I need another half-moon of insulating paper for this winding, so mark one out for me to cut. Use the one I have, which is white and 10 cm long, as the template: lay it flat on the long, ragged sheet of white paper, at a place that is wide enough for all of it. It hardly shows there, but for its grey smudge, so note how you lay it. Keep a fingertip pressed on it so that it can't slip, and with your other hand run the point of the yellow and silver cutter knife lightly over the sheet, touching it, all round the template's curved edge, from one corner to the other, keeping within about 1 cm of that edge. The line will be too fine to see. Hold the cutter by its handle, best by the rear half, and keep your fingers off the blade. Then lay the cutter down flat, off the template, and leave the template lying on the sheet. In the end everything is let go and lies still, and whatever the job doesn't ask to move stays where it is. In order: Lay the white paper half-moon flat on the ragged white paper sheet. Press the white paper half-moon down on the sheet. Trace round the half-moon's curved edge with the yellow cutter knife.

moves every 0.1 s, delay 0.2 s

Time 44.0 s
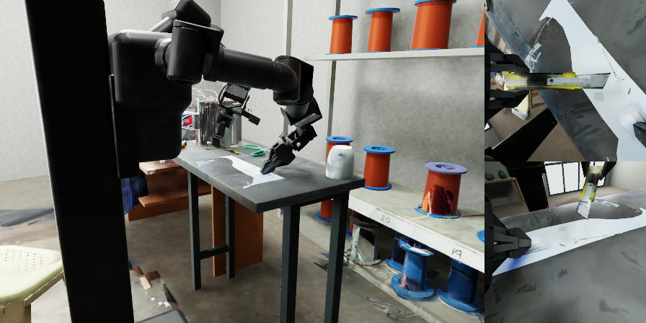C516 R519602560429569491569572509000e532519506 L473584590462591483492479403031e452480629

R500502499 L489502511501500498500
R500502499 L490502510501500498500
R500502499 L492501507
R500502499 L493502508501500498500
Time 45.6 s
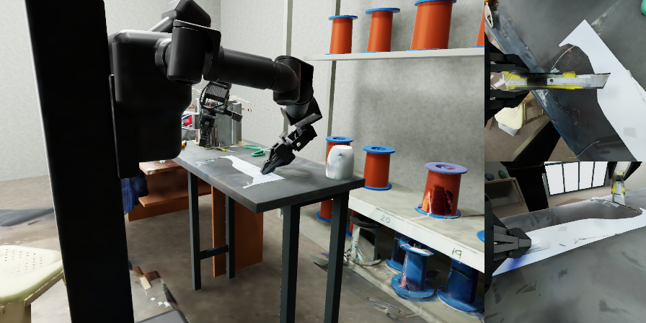C516 R519602560429569491569572509000e532519506 L459587607473596490488486402031e428482642

R500502499 L490502510500500498500
R500502499 L490503510501500498500
R500502499 L490502508501500498500
R500502499 L491502509501500498500
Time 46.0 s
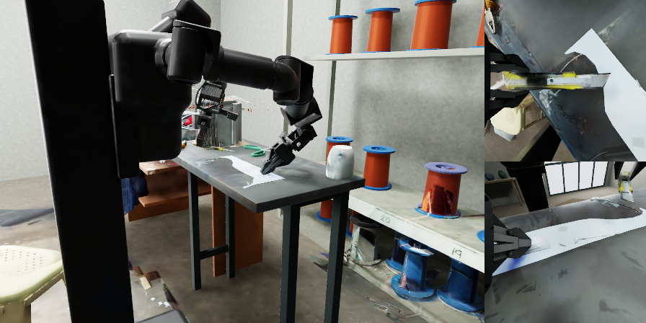C516 R519602560429569491569572509000e532519506 L455588612476597492487488402031e421483644

R500502499 L491503510500500497500
R500502499 L490503510500500497500
R500502499 L490502509500500498500
R500502499 L491502509500500498500
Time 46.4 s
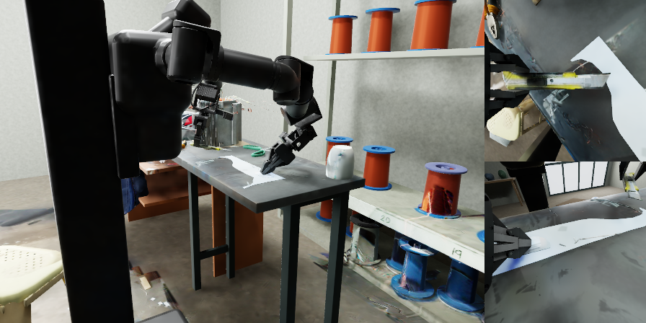C516 R519602560429569491569572509000e532519506 L452590617479598494486491401031e414485645

R500502499 L491503510501500497500
R500502499 L490503509
R500502499 L493502505
R500502499 L494502506500501498500
